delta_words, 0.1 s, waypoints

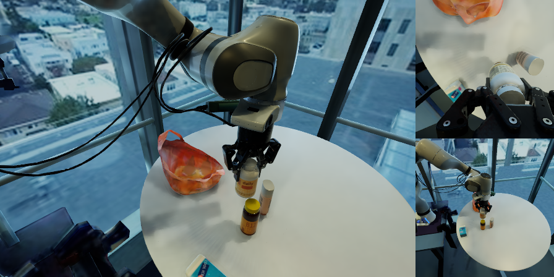R 102 361 385, -3 100 -3, 96 3 27, 55. Camera 546, 0 55 84, 100 0 0

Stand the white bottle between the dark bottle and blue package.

R left 27 up 3 near 58 tipaway 2 cw 10 tipright 2 close 39
